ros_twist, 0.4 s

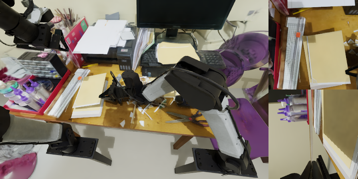R 225 219 79, -11 97 -22, 0 -22 -97, 1. L 271 352 321, 49 0 -87, -2 -100 -1, 98. Camera -83 0 562, 59 10 -80, 10 -99 -5

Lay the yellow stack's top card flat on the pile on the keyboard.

right_twist: {linear: {x: -0.001, y: 0.000, z: -0.001}, angular: {x: 0.00, y: 0.00, z: 0.00}}
right_gripper: {position: 0.000}
left_twist: {linear: {x: 0.000, y: 0.000, z: 0.000}, angular: {x: 0.00, y: 0.00, z: 0.00}}
left_gripper: {position: 0.098}
